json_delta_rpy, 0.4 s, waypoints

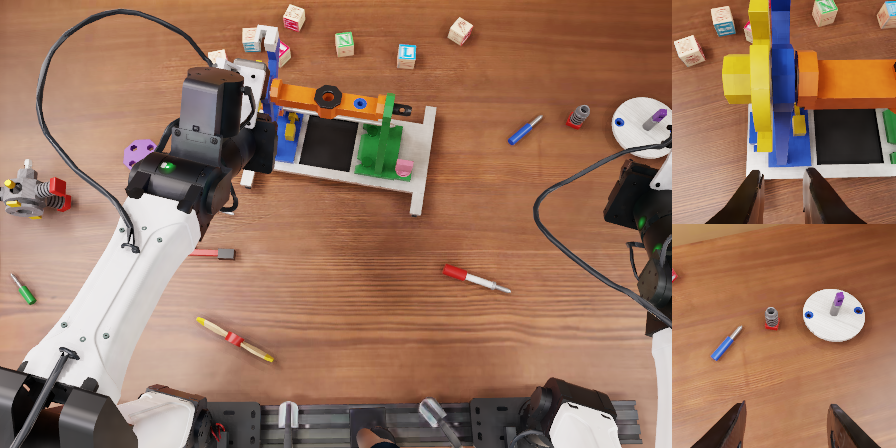R 298 -345 237, 75 -24 -61, -30 -95 0, 40. L 397 147 194, 67 -17 -72, -23 -97 2, 21. Camera 37 35 886, 30 0 -95, -1 -100 -1

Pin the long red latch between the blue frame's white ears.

{"right": {"position": {"x": 0.0, "y": -0.1, "z": 0.0}, "rotation": {"roll": 0.2, "pitch": -0.3, "yaw": 0.6}, "grip": 0.41}, "left": {"position": {"x": -2.0, "y": 10.1, "z": 5.7}, "rotation": {"roll": 0.8, "pitch": -1.0, "yaw": 1.4}, "grip": 0.23}}
